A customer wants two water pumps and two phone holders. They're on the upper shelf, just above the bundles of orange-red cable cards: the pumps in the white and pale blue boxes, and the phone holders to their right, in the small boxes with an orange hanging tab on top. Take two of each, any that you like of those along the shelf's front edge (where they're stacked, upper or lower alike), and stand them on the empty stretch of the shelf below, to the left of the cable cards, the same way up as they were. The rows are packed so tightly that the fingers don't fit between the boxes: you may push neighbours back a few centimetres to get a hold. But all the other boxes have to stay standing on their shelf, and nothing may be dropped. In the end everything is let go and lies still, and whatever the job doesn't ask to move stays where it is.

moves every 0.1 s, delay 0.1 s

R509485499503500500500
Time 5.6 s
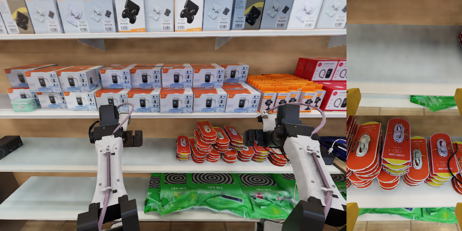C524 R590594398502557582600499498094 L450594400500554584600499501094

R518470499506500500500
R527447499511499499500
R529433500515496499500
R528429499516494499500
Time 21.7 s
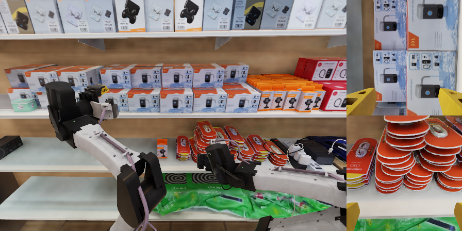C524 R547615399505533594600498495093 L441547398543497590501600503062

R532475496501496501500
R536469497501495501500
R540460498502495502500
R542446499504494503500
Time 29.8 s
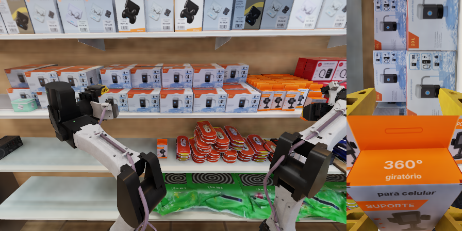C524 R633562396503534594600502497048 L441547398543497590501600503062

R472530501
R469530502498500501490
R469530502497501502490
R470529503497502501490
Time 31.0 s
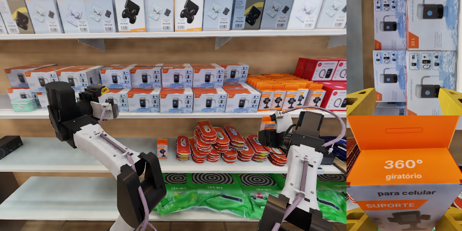C524 R595588397496535594600498505048 L441547398543497590501600503062

R474517504498510502490
R476516504499511502490
R478515505499512502490
R478513504500513501490
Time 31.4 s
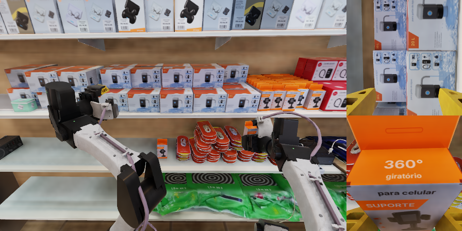C524 R581592397493536593600498509048 L441547398543497590501600503062

R478511505500514501490
R479510505501515501490
R480510506502515501490
R480512507501515501490
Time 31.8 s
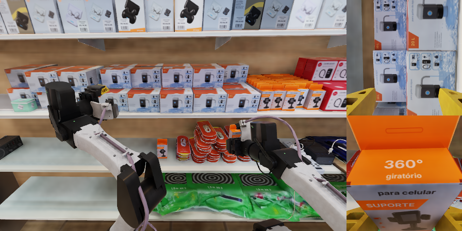C524 R565596397491537593599498510048 L441547398543497590501600503062

R478513507501514501490
R476511507501514501490
R474510507502513501490
R473509506503512501490
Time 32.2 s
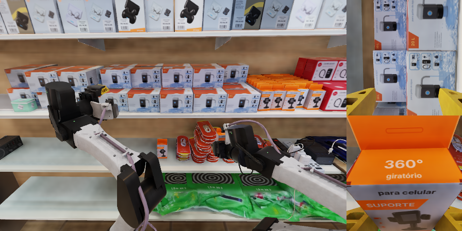C524 R552602399494539592600497508048 L441547398543497590501600503062

R472506506504511502490
R471504505504511503490
R469502505505510503490
R466495505506509505490
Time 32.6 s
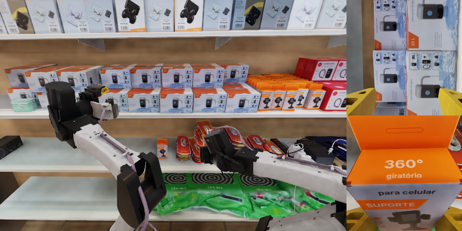C524 R539610400498542591600493506048 L441547398543497590501600503062

R465491506507509506490
R463492506507508506490
R463493506506508506490
R462494505506507505490
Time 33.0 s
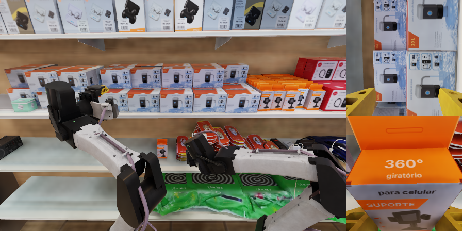C524 R526613401499542591600493504048 L441547398543497590501600503062

R461494505506507506490
R460495505506507506490
R459496506506507506490
R459497506506506506490
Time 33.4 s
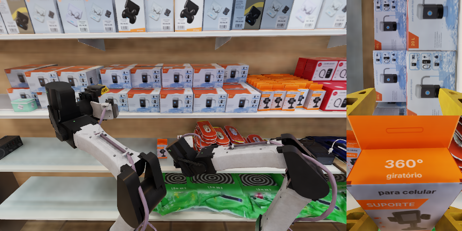C524 R512616403500542591600493503048 L441547398543497590501600503062

R459498506506506505490
R462500512506506505490
R464503518506506505490
R466506521506505504490
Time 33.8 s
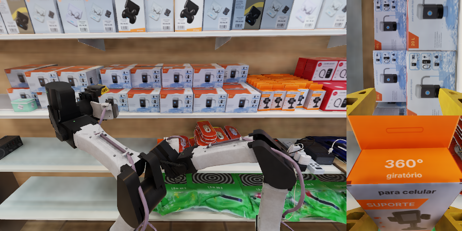C524 R499620406500541591600494502048 L441547398543497590501600503062

R472508527506505503490
R477510531505504502490
R484511534504504501490
R490506527503504500490
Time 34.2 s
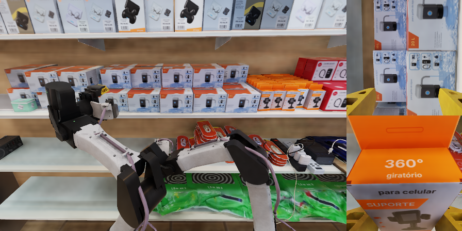C524 R489626413500539592600498501048 L441547398543497590501600503062

R493509518503503500490
R494510512504502501490
R495513511503503501490
R500517510502503498490
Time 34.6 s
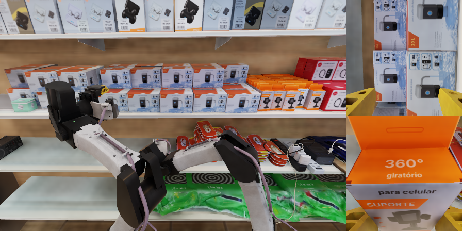C524 R486629418499538592600499501048 L441547398543497590501600503062

R501517509502503498490
R501513508502503499490
R503513506502503499490
R503514506502503499490
